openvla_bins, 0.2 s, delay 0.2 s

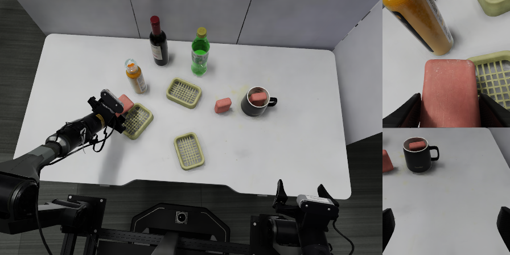R 291 160 685, 12 -65 75, 99 12 -5, 99. L -251 -66 883, 24 -37 90, 70 71 10, 55. Camera 921, 1 -30 -95

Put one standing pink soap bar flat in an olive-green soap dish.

128 128 128 128 128 128 255 134 134 130 122 140 122 108
